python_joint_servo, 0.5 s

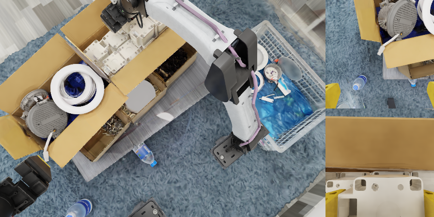R joints 9 127 124 -54 0 -1, 548 -145 421, 52 9 -85, 17 -99 0, 74. L joints 12 77 99 -84 5 12, 276 275 560, 47 1 -88, -1 -100 -2, 94. Camera 148 -3 996, 15 -11 -98, -61 -79 0
right.servo_j([0.155, 2.223, 2.159, -0.950, -0.007, -0.014])
right.gripper.move(0.074)
left.servo_j([0.214, 1.350, 1.720, -1.460, 0.086, 0.201])
left.gripper.move(0.094)

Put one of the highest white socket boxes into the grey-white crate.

right.servo_j([0.092, 1.803, 1.941, -0.994, 0.027, 0.046])
right.gripper.move(0.033)
